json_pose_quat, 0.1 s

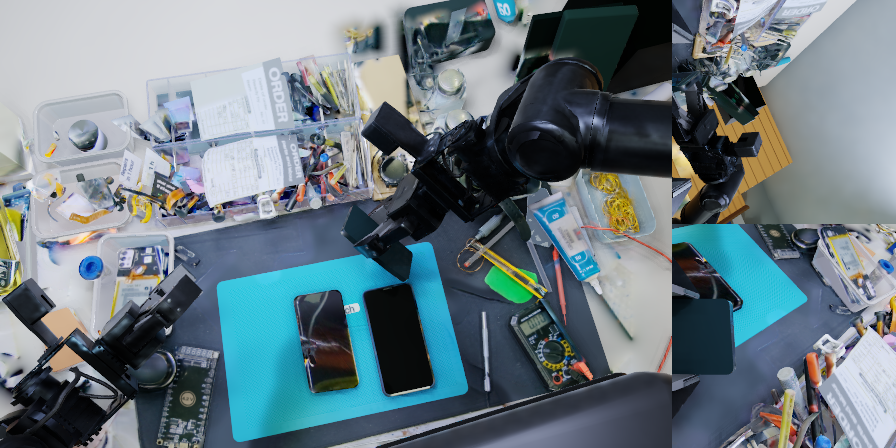R 358 -48 108, -6 62 -78, 68 -54 -49, 55. L 343 183 209, 52 -86 1, -37 -22 90, 94. Camera 176 54 890, 26 -7 -96, -26 -96 0
{"right": {"position": [0.358, -0.048, 0.108], "rotation": [0.318, -0.873, -0.357, -0.097], "gripper": 0.055}, "left": {"position": [0.343, 0.183, 0.209], "rotation": [0.624, 0.704, 0.035, 0.336], "gripper": 0.094}}

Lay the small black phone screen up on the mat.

{"right": {"position": [0.353, -0.047, 0.127], "rotation": [0.388, -0.851, -0.334, -0.119], "gripper": 0.035}, "left": {"position": [0.324, 0.161, 0.199], "rotation": [0.639, 0.703, -0.015, 0.311], "gripper": 0.095}}
